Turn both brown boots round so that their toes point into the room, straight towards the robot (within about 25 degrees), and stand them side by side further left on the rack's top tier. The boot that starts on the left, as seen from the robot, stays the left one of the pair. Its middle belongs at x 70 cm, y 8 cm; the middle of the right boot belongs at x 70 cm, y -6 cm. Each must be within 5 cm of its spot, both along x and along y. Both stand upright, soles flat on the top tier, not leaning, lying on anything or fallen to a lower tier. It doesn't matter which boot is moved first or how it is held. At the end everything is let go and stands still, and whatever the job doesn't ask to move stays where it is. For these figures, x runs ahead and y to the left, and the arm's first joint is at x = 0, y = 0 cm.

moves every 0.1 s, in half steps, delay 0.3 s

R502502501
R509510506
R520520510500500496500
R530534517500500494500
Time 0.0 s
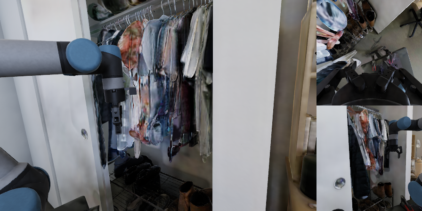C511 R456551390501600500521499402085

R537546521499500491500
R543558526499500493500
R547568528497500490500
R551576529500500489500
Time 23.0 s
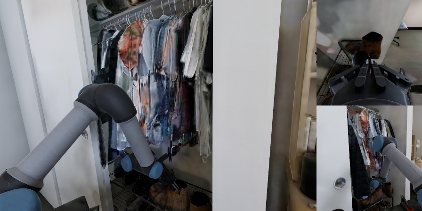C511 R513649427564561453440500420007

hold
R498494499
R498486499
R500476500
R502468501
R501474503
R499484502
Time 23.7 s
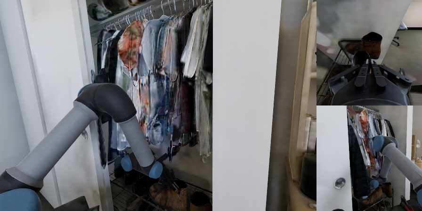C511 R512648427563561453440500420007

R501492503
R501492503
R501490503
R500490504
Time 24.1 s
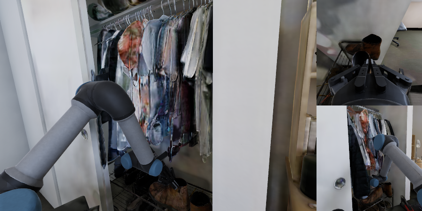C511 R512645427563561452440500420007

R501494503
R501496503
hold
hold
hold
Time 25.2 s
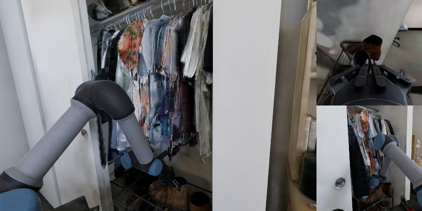C511 R513644427564561454441501419007

R507508520498472499493
R506508522497468501493
R505508519499472502493
R505508519499472502493
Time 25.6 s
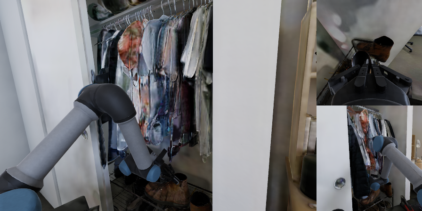C511 R515643434574561471463501407007

R506510522500472500493
R507510520497472501493
R504510521497472501493
R504510523497472501493
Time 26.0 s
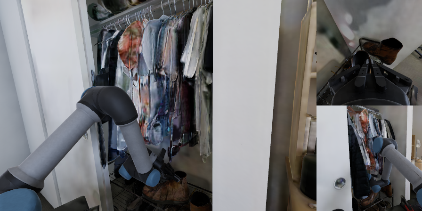C511 R517643439578561485480501402007

R501510524500470500493
R500508526499472502493
R500508526499474502493
R499508530497472501493
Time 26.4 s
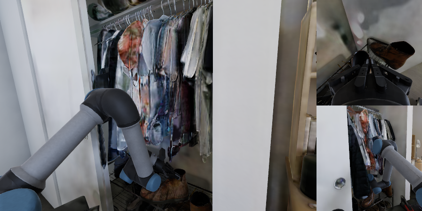C511 R517643444579561499499501400007

R500508517498482499493
R499508519500482500493
R498508521500482500493
R496508531499474502493
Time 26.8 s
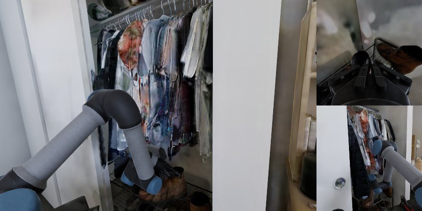C511 R517643450578561513516500401007

R497508524497480501493
R497508524499480502493
R496506526500480500493
R493506532500476500493
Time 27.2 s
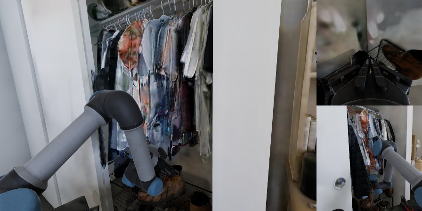C511 R517643454576561521526500404007

R494506530500478500493
R494506530500480500493
R494508530500480500493
R493508532500478500493
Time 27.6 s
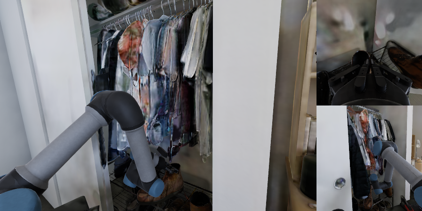C511 R516643460572561532541500409007

R492508531499478502493
R496506520499486502493
R496506520500486500493
R497504523500484500493
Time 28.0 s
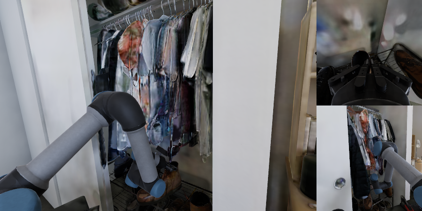C511 R515643466567561542553500415007

R492506531500478500493
R492506531497478501493
R495506522500486500493
R496506520500486500493
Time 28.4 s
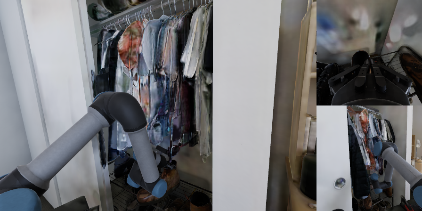C511 R513643470563561549561500421007

R495506524500484500493
R493506532500478500493
R493506532499478502493
R496508520499486502493
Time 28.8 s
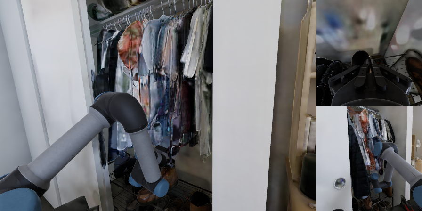C511 R512643475557561555569500428007

R494508519497486501493
R495506524500484500493
R492506531500478500493
R493508527500482500493
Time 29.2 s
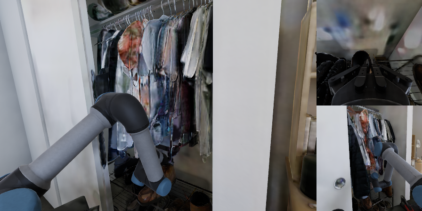C511 R511643480550561561577500436007

R494508526497482501493
R493510527499482502493
R491510527499480502493
R493514527500482500493
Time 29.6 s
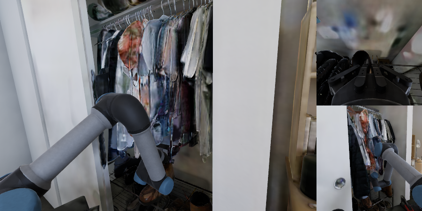C511 R510643485544561566583500445007

R494518526498482499493
R495518517499488502493
R497524507499492502493
R499530502
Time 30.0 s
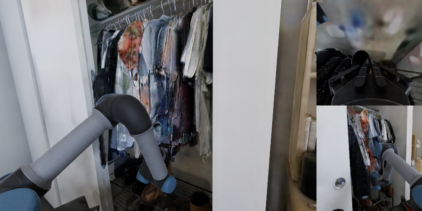C511 R508644491535561571590500456007

R500528500
R499516497
R499510497500500500526
R499510497500500500526
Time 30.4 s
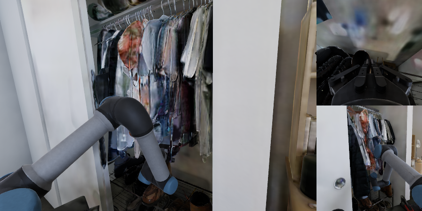C511 R508646493532561573592500460007

R499510497499500502526
R497510497499500502513
R497508497
R499504497
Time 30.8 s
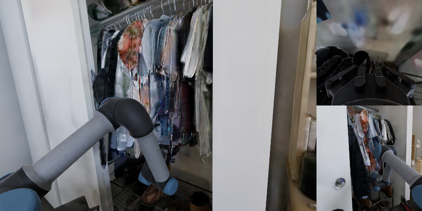C511 R508647493532561573592500460025

R499504497
hold
hold
hold
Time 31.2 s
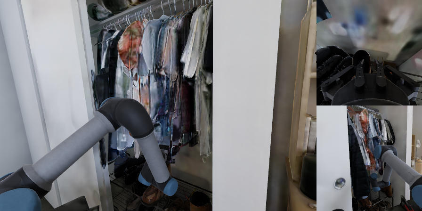C511 R508648493532561573592500460032

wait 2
R498488495503500497500
R495474487508500497500
R491458479513500495500
R490448477517500494500
R490444477518500492500
R492442477518500492500
R497460486511500494500
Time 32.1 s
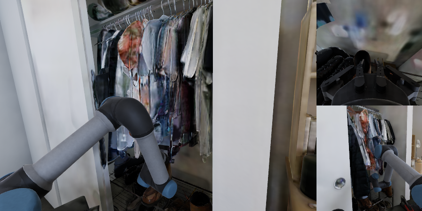C511 R506644490533557576592500460032

R500476496506500496500
R502490501
R501490503
R501492503
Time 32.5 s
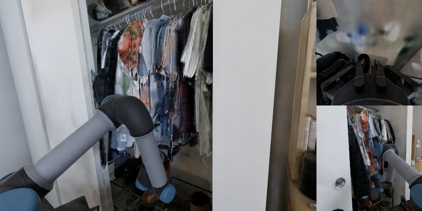C511 R505637486535549580592501460032

R501492503
R501494503
R501494503
R502496501
hold
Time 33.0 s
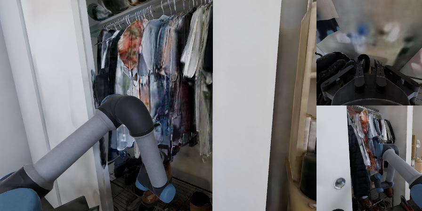C511 R505637486535548580592500460032

hold
R504502495499502502500
R520506482496512505500
R541514463494526509500
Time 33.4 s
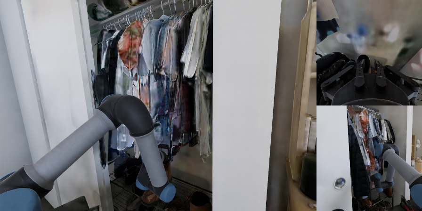C511 R505636486535548580592500460032

R564520439490542513500
R577524417491556516500
R586524395489566517500
R587524376490574515500
R585518360490576513500
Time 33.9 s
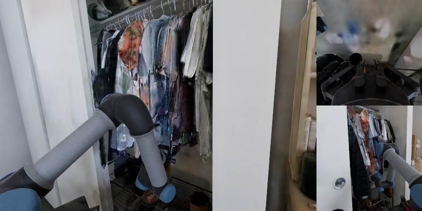C511 R513638479546553571583503444032

R577512348493580508500
R564502343494578504500
R551496344494576500500
R539486352495570496500
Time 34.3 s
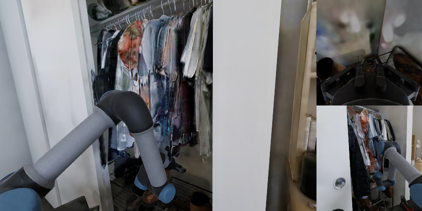C511 R528642457567562542550505413032

R528482367494562493500
R518480386495550491500
R509484413496538494500
R505490446498524495500
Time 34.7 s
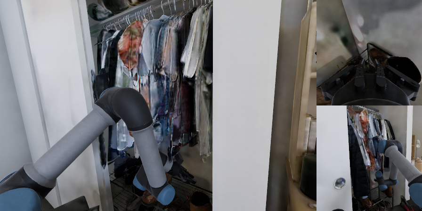C511 R537641430578562506506502400032

R502496475498510499500
R499500491
R500502496
hold
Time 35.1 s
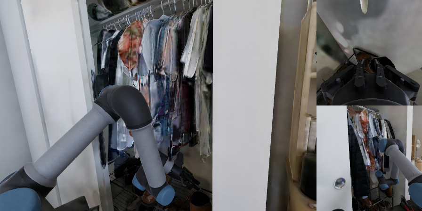C511 R539638417580559487484500401032

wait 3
R503514497501502503500
R507524494503506508500
R509532493503506510500
R509530493503506510500
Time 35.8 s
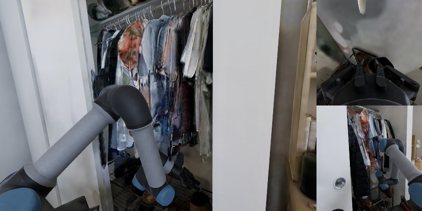C511 R539638416580559486483500401032

R512528496501506507500
R510528496501506507500
R510526496500506504500
R509524495500504504500
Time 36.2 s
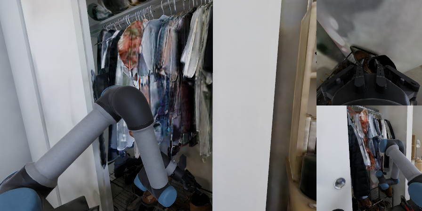C511 R541642415576563485480500402032

R510522497
R510522497500502504500
R508522497
R505518498
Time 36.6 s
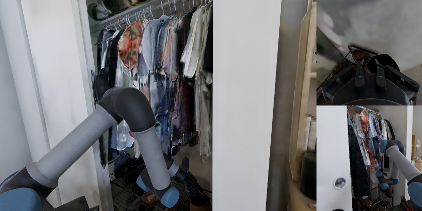C511 R542645414574565483477500403032

R503512499
R502506501
R500506500501500503468
R500506500501500503468
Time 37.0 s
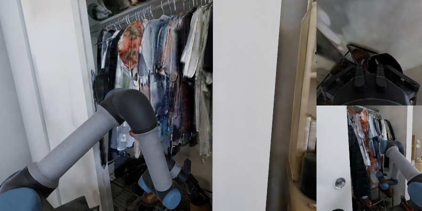C511 R544648414573566482476500403032

R500504500502500501470
R501502498500500500485
R499502497500500500486
R499502497498500499486
